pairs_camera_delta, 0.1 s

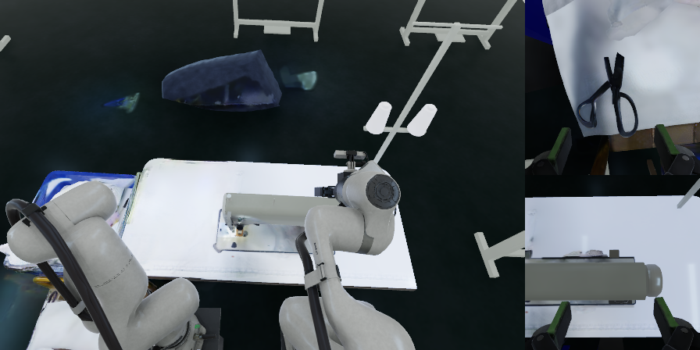R 228 54 920, -3 6 100, 100 2 3, 90. L -535 546 1177, -1 73 68, -99 -10 9, 91. Camera 1197, 2 -54 -84

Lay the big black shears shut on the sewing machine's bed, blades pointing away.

L: position x=-2 y=+41 z=+35 rotation rx=-1.9 ry=+2.5 rz=+4.3
